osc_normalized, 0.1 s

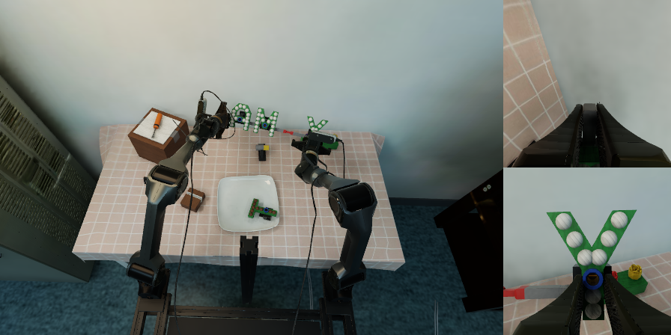R 505 -243 171, 92 -24 -29, -26 -97 -2, 20. L 612 96 151, 76 -23 -61, 59 -17 79, 12. Camera -190 -1 1019, 54 -1 -84, 1 -100 2

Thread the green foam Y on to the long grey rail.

[0.000, 0.000, 0.000, 0.000, 0.000, 0.000, 0.62, 0.000, 0.000, 0.000, 0.000, 0.000, 0.000, 1.00]
